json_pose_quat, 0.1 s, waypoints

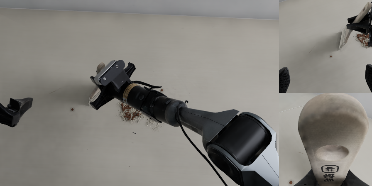R 381 131 137, 54 75 -37, 81 -59 -1, 19. L 236 285 304, 62 -24 -74, -37 -93 0, 99. Camera -9 -11 835, 44 2 -90, 5 -100 0
{"right": {"position": [0.381, 0.131, 0.137], "rotation": [0.257, -0.739, -0.375, -0.498], "gripper": 0.019}, "left": {"position": [0.236, 0.285, 0.304], "rotation": [0.065, 0.917, -0.174, 0.352], "gripper": 0.099}}

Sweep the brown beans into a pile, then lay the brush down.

{"right": {"position": [0.364, 0.106, 0.131], "rotation": [0.263, -0.721, -0.373, -0.521], "gripper": 0.000}, "left": {"rotation": [0.061, 0.919, -0.168, 0.352]}}
